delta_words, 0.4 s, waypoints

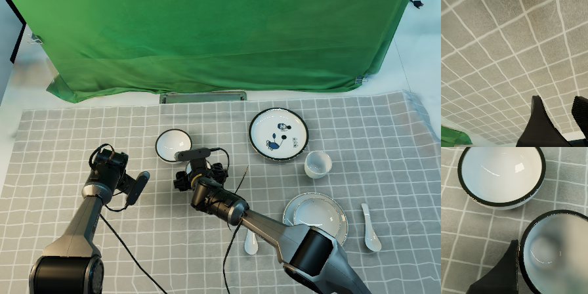R -82 905 363, -15 81 57, 97 2 23, 75. L -323 868 319, -34 93 16, -45 -1 -89, 35. Camera 971, -2 90 44, 100 2 0

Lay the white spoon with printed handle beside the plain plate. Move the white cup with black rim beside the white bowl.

R right 3 down 9 near 1 tipright 1 close 41 L left 1 up 2 near 1 tipaway 0 open 1
